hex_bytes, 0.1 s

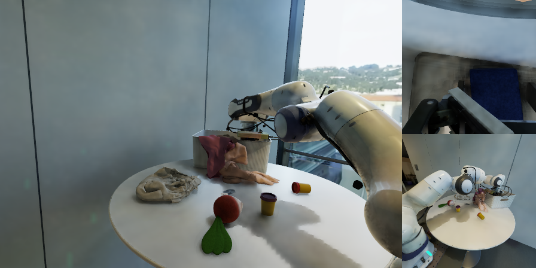R 233 317 1018, -5 98 -20, -99 -3 11, 73. Camera 331, 1 15 99, 100 -4 0

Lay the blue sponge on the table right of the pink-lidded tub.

800800800800800800380
